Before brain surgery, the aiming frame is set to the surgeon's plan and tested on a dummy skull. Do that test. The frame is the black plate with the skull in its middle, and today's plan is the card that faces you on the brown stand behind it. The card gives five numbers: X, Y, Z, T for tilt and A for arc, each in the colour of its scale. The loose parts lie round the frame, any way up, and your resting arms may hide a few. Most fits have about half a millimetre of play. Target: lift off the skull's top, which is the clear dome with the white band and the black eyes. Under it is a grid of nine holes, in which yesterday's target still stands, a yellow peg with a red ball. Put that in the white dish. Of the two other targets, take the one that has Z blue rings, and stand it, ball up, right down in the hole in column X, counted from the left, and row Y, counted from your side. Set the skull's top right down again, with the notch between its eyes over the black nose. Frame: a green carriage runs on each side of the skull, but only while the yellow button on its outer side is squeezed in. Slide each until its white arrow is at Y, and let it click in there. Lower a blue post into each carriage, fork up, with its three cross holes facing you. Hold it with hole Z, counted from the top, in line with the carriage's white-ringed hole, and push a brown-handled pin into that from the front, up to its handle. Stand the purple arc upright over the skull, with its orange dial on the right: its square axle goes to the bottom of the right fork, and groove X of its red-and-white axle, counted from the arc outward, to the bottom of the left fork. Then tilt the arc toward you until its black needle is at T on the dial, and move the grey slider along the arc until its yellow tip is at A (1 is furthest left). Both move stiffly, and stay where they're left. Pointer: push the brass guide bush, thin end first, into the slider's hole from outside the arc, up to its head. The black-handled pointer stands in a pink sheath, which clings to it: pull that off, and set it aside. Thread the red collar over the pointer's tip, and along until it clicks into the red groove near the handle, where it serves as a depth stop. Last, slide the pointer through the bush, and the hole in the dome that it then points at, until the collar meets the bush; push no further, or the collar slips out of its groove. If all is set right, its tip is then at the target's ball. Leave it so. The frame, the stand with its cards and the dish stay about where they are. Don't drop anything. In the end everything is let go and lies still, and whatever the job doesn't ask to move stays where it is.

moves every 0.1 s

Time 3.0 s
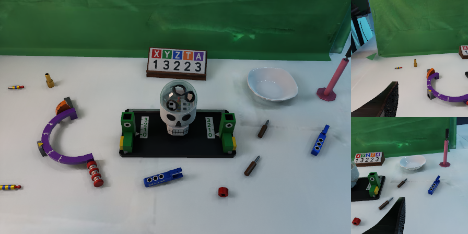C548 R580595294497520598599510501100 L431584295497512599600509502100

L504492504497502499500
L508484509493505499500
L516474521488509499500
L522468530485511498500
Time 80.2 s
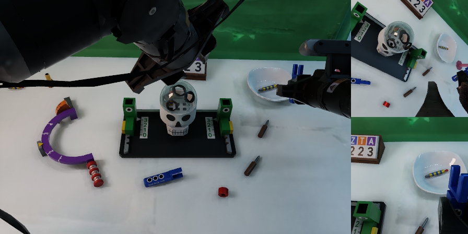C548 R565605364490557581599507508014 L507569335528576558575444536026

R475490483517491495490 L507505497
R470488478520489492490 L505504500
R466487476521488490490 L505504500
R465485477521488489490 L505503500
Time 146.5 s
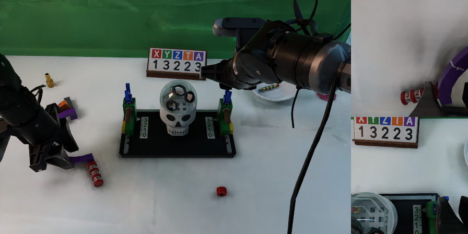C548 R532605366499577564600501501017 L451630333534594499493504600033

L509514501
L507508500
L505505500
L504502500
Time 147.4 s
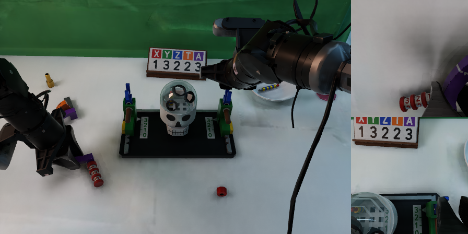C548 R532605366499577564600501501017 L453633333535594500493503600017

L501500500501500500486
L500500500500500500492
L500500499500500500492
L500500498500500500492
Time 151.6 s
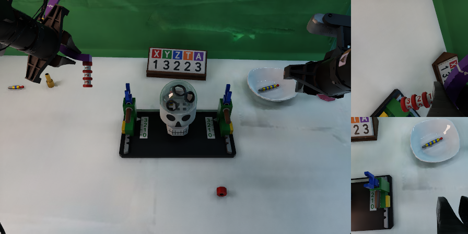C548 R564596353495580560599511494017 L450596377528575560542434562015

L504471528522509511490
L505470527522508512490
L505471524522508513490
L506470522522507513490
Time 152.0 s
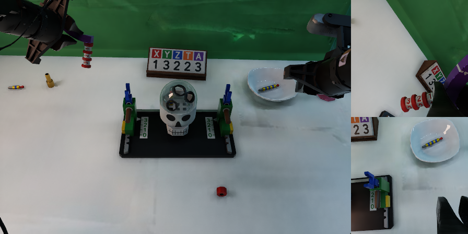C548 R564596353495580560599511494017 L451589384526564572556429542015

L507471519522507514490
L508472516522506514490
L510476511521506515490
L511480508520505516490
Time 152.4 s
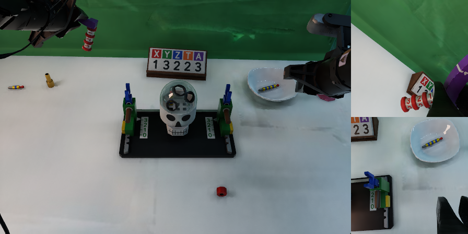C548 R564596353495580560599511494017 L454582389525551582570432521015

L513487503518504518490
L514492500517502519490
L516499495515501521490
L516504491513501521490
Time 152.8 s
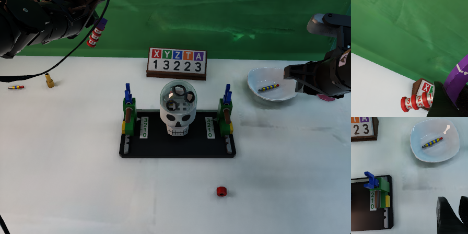C548 R564596353495580560599511494017 L460581388520542589584446507015

L517510487511500522490
L517514484510500524490
L516516482508499525490
L515516480507497524490
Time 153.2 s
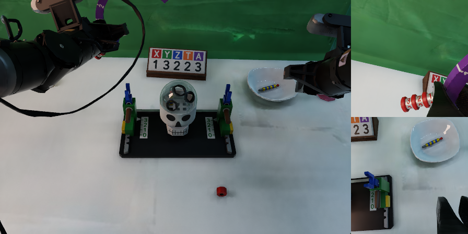C548 R564596353495580560599511494017 L467587382512538592595470500015

L514515479505497524490
L513514478504497525490
L513513478504496525490
L513512478503496525490
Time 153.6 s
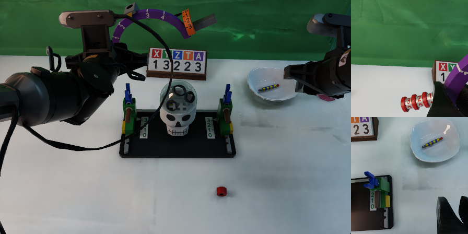C548 R564596353495580560599511494017 L474591374502536593600497499015

L514511479503496525490
L514513479501496525490
L508511486500497518490
L507509487500497516490
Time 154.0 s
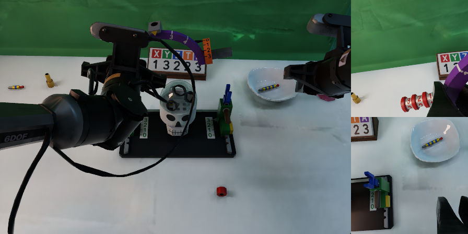C548 R564596353495580560599511494017 L480593368493533594598520500015

L507507488501497514490
L508507488501497514490
L508506490500497512490
L504507494500497509490
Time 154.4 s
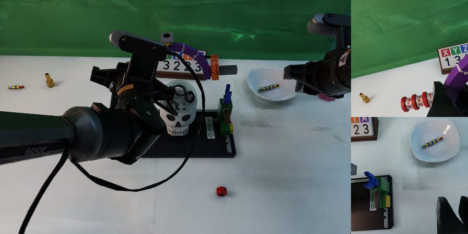C548 R564596353495580560599511494017 L483594364489531594594533500015

L502508496501497506490
L500509498501498504490
L500510498501498504490
L501511498501498503490
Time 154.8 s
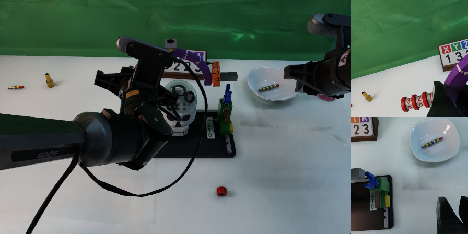C548 R564596353495580560599511494017 L484596363486531594593537501015

L501510498501498503490
L500507498
L499504499
L498503499
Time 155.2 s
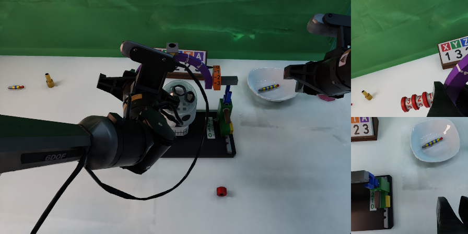C548 R564596353495580560599511494017 L485597363486531594592538502015

L498503499
L498503499
L499503499
L499502500
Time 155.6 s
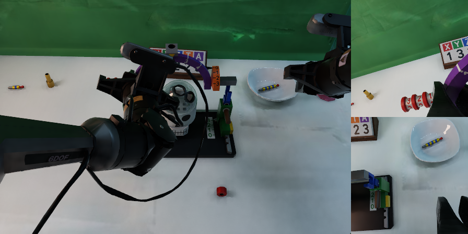C548 R564596353495580560599511494017 L484598363485530594592539503015

hold
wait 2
L499502500499501501490
L499504499
L500504500
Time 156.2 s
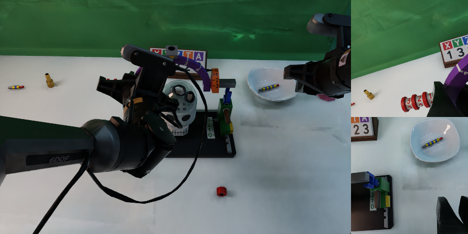C548 R564596353495580560599511494017 L484599363485530594592540502015

L500504501
L500503501
L500502501
hold
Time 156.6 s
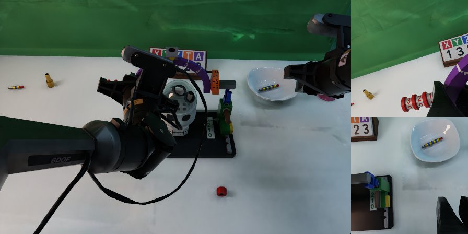C548 R564596353495580560599511494017 L484599363485530594592540502015

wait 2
L500502501
L500503500
L500503500
L500504500
L500504500
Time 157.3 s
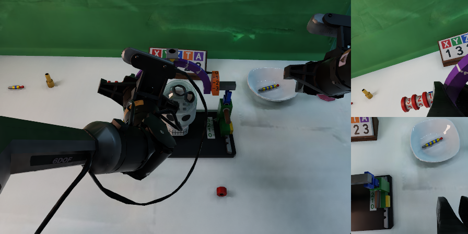C548 R564596353495580560599511494017 L484600363485530594592540502015

L500505500
L500504500
L500504500
L499504500
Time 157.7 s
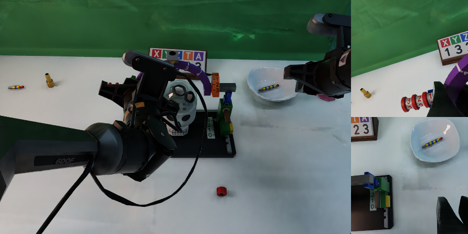C548 R564596353495580560599511494017 L485601363485530594592540502015

L499504500
L499503500
hold
hold
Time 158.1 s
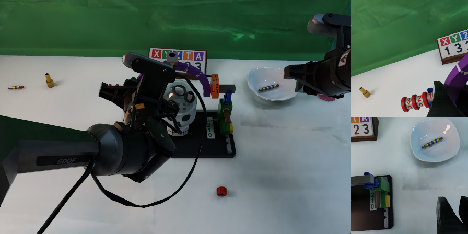C548 R564596353495580560599511494017 L484602363485530594592540502015

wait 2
L499503500
L499506500
L500508500499500501490
L500508500
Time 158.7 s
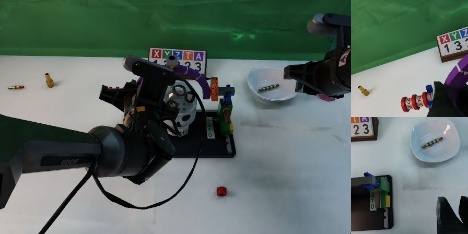C548 R564596353495580560599511494017 L484604363485531594592540501015

L500505500
L499502500
hold
hold
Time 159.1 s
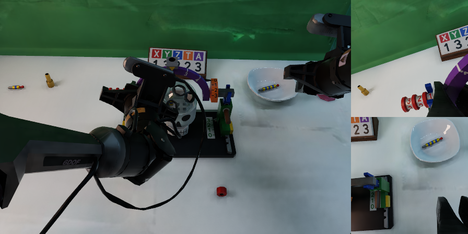C548 R564596353495580560599511494017 L484605363485531594592540501015

L500501500500499500514
L500501500500499500511
L500501500500500500507
hold
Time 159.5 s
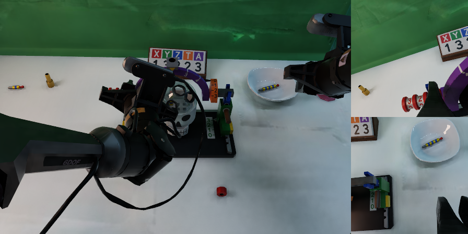C548 R564596353495580560599511494017 L484605363485530594592540502025

hold
hold
R490496505500499499500
R480493510500498499500
R469488515501497499524 L501499493
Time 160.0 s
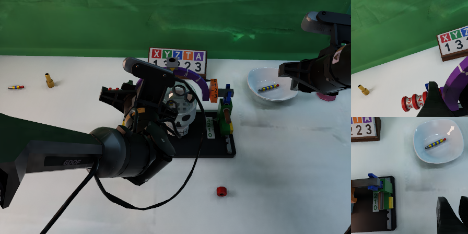C548 R562596354494580560599511495017 L484605363485531594592540502025

R463484517502497498524 L502496486
R466484515502497498512 L503495483
R466485513502498497500 L503490481
R464485512503498497500 L502488480
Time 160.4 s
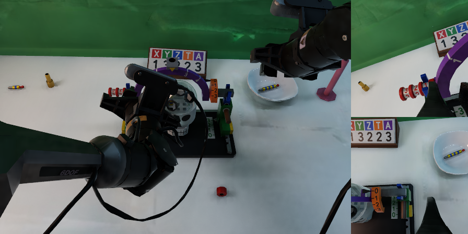C548 R548592360493579561600509500041 L485605358486531594591541500025

R465486512503499498500 L501488480
R462486510503499498500 L495484485503501499500
R461486508503499498500 L489480491505503497500
R463487506503499498500 L487478495506504496500
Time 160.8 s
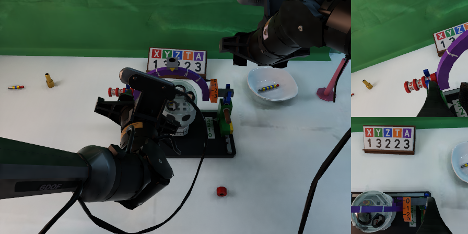C548 R537589363493578563600507502041 L485602353487530594591540500025

R462488504503500498500 L483475495507508495500
R460488502504500498500 L478474494507511494500
R462489501504501498500 L478476493506512494500
R461491498504501498500 L480482486504514494500
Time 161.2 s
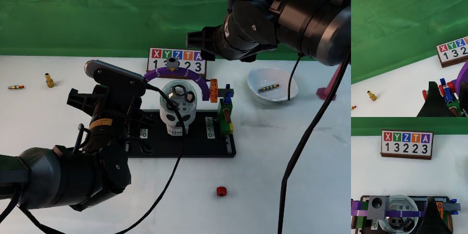C548 R522587365494575565600505504041 L477594352500523597593535492025

R461492495504502498500 L480487479502515494500
R463493494504502498500 L481491476501515495500
R464496491503502498500 L483498470499514496500
R465499488503502497500 L485504466497513497500
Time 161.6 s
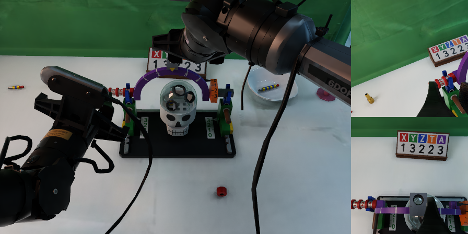C548 R509587363495574567600503504041 L469593344516523596592531477025

R467500487503503497500 L486507465496512497500
R477499490503503498500 L490505475497508498500
R490496495502502499500 L493506479497506498500
R498494499 L494506482497505499500
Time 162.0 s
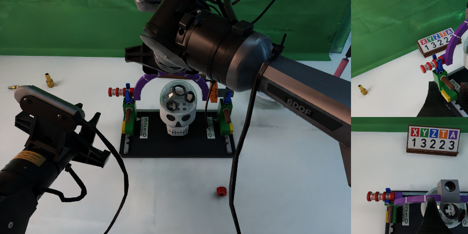C548 R501589359497573568600501503041 L466596335526527593590528467025

R502493501 L494507482497504499500
R502493501 L495506484497503499500
R502494501 L495504487498502499500
R502494501 L495503489498502500500
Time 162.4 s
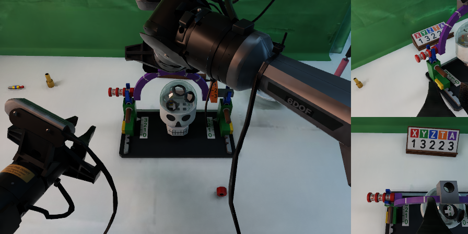C548 R501588359498573568600501503041 L465598330529530591589526463025

R502495501 L496502490
R501497500 L496502491499502500500
L496502491
L497502491499501499500
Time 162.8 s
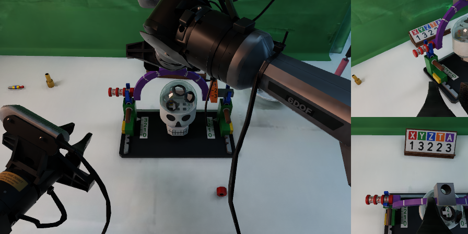C548 R501587360498572569600500502041 L464599328531531590588526461025

L497501494
L498499497
L498498498
L498498499
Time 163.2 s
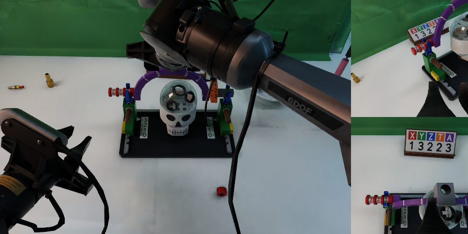C548 R501587360499572569600500502041 L463600327531532589588526460025

L498498499
L499498499
hold
hold
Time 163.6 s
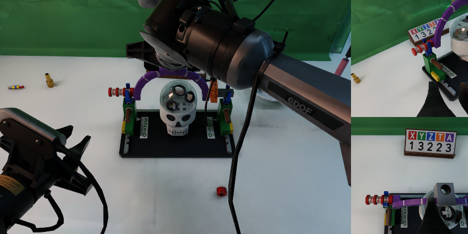C548 R501587360499572569600500502041 L463599327532531590588526460025

hold
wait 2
R500505509498501500500
R500510517495501500500
R500515519495500500500
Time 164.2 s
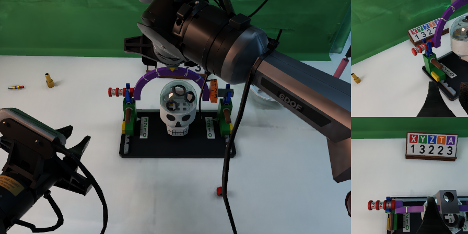C548 R501587363498573569600502501041 L463599327532531590588526460025

R502521517495500499500
R501520512497500499500
R500516508
R500510505
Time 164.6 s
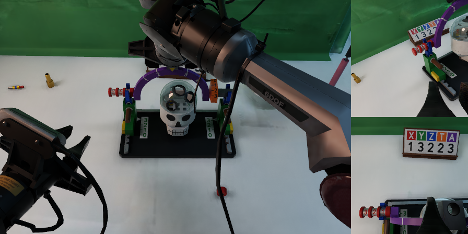C548 R501592366500575567600500500041 L463599327531531590588525460025

R499506504
R499504503
R499504502
R499504502
R499504502
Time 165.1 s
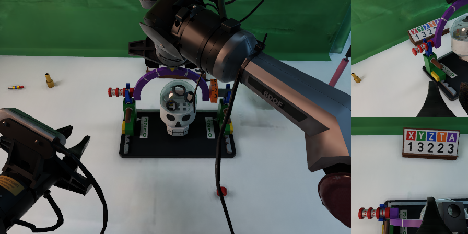C548 R501592367500575566600500500041 L463599327531531590588525460025

R499504502499499501469
R499503501499499501469
R499501501500499500482
R499501500500500500489
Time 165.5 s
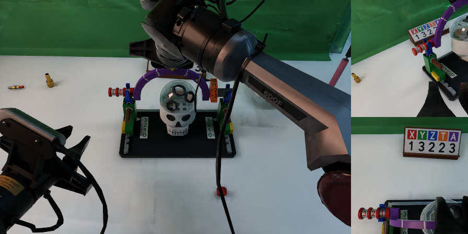C548 R501593367499575566600501501022 L463599327531531590588525460025

R500501500500500500489
R500501500500500500489
R499501494506499500490
R498500488513499500490
R499501485518500500490
R498503484520500499490
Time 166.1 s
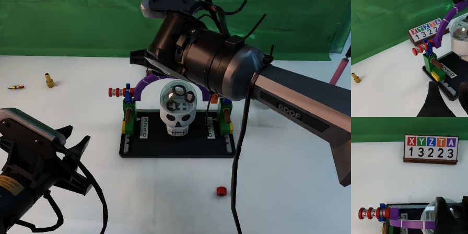C548 R502593364498566575600502500022 L463599327531531590588525460025

R499504484520500499490
R499505483520500500490
R500506483520500500490
R500507483520500500490
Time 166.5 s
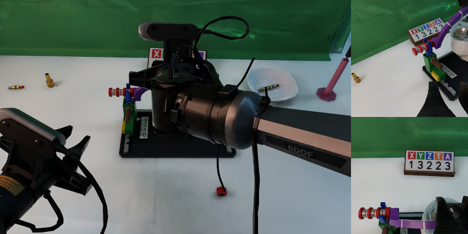C548 R502593360499549587600502501022 L463599327531531590588525460025

R500506488514500500490
R499504492507499499490
R499503495502499499514
R499503496501500499510
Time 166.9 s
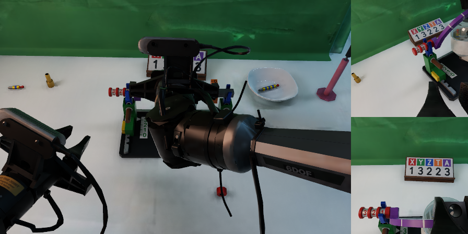C548 R502594358498539592600502501028 L463599327531531590588525460025

R499503496501500499505
R499501497
hold
R502499499
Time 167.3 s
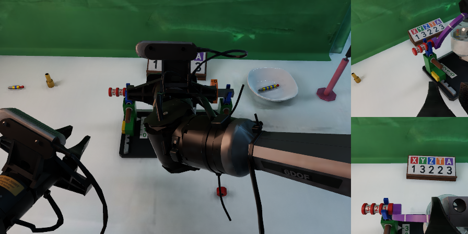C548 R501595357497539592600502502031 L463599327531531590588525460025

R504499501493501499500
R504499503485501499500
R501498503480500500500
R500497503478499501500
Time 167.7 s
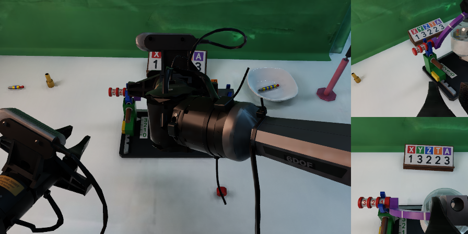C548 R501596357499552585600500501031 L463599327531531590588525460025

R499497503478499501500
R499498502477499501500
R500500502477499500500
R501500501477499500500
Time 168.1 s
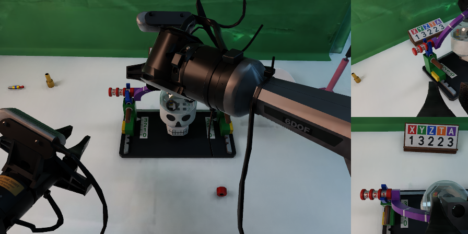C548 R501595358500572570600500500031 L463599327531531590588525460025

R500500501484499500500
R500499500491499501500
R499498501497498502500
R498497502
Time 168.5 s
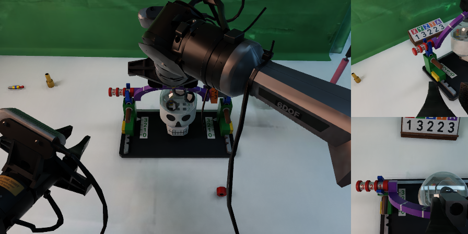C548 R502596357501579561600499500031 L463599327531531590588525460025

R498496503501499502479
R498495503501499502479
R498496503501499502489
R498496503501499502489
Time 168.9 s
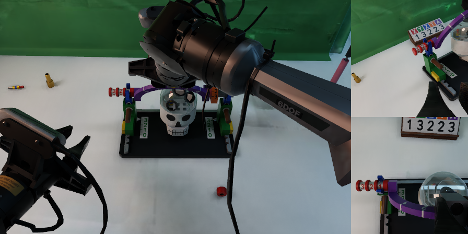C548 R502596357500579561600499501022 L463599327531531590588525460025

R498496502501500502489
R497498497507499502490
R497500493513499502490
R497503490517499501490
